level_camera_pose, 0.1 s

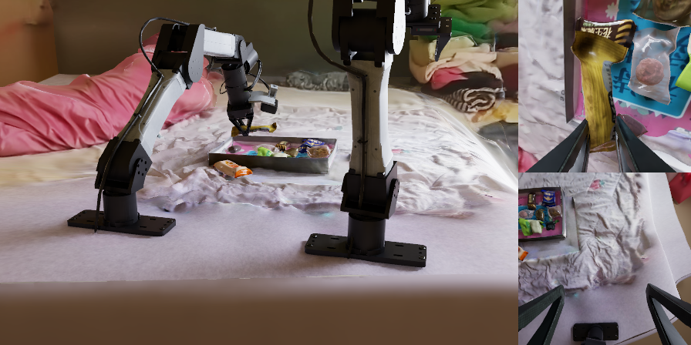R 293 110 1148, 14 88 46, 96 -1 -28, 98. L -38 349 1550, 16 93 33, -3 34 -94, 30. Camera 420, 0 29 96, 100 0 0
R573528537514588546596499472098 L491587638516593533497534406030

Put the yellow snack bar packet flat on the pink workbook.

L490586641515592537501537407025
